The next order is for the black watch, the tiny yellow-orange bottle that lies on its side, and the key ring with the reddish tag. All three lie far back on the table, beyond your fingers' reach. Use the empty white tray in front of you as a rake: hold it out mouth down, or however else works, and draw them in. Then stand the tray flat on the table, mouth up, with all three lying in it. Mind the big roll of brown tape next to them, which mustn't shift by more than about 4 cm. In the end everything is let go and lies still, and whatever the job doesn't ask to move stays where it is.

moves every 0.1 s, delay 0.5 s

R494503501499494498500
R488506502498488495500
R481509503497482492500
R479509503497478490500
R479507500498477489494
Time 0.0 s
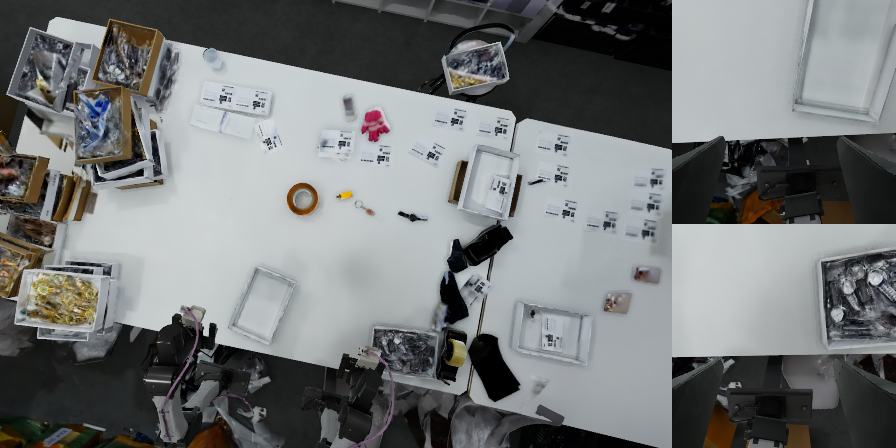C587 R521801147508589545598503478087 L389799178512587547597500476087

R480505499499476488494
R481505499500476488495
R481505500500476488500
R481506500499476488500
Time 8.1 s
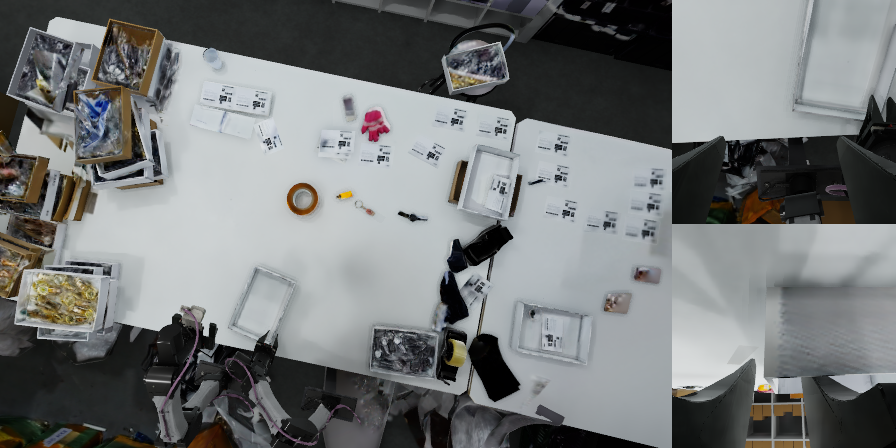C587 R435866154513591539407499536029 L389799178512587547597500476087

R503505496497501499471
R503506496497501500488
R501505496497500500500
R502506496497500500500
R501505496
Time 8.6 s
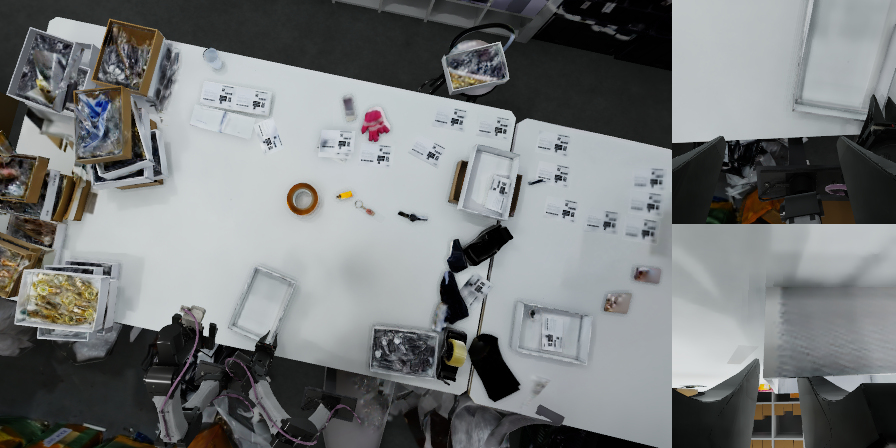C587 R435866154514591539407499536012 L389799178512587547597500476087

R502505496
R502505496
R501505496
R501505496
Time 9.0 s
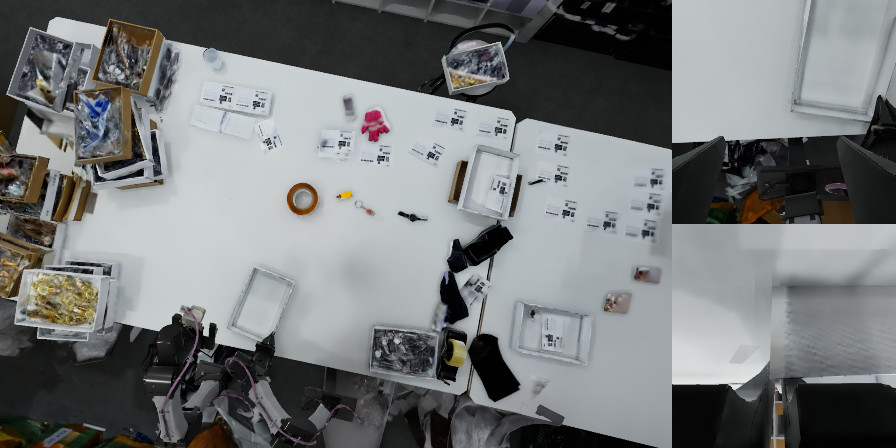C587 R435866154514591539407499537005 L389799178512587547597500476087

R501505496
R501505496
R502505496
R501505496
R502490500498501502496
R504475503500502505496
R506460513503505511496
R504446525507507518496
R502438536512509524496
R499432543516510526496
R497430547518509527496
R497430549518509528496
R498433549518509528496
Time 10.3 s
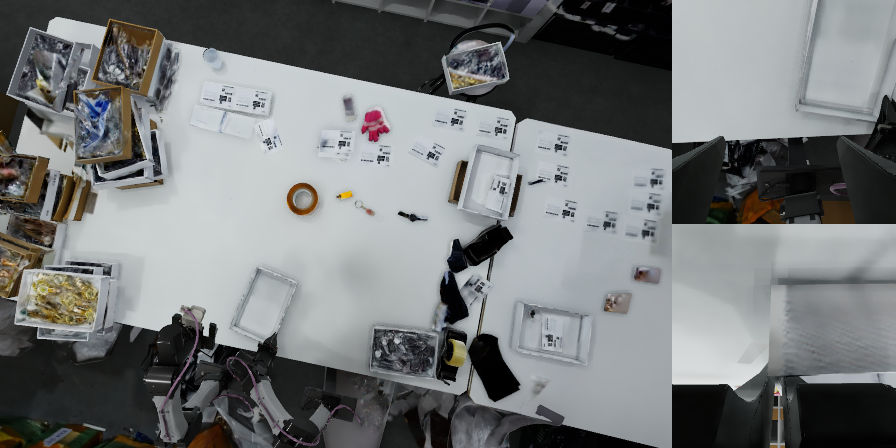C587 R439863155513593534409497541004 L389799178512587547597500476087

R498435549518509527496
R496442536515506521496
R497443537515506522496
R497441542516507525496
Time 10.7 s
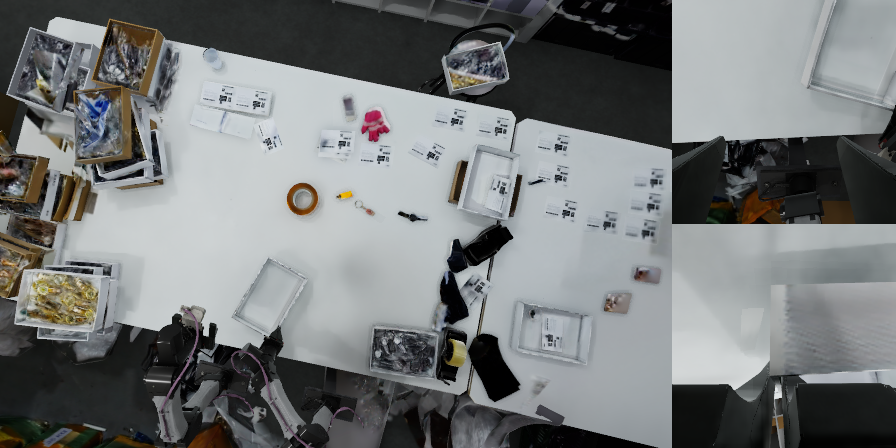C587 R443854165498592540418476551004 L389799178512587547597500476087

R498443536515507521496
R500443537514507521496
R500444541515508524496
R499446537515507520496
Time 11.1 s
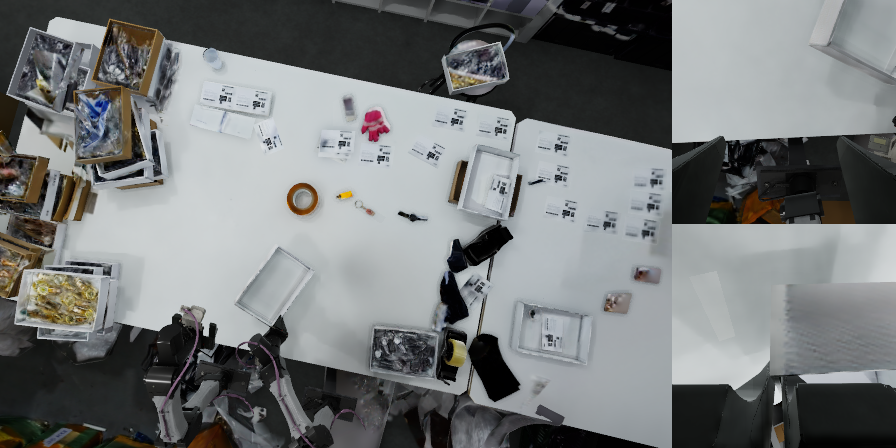C587 R445848177484587547430456556004 L389799178512587547597500476087

R502449538513507521496
R502453541513507523496
R501455535512506519496
R504454536511506520496
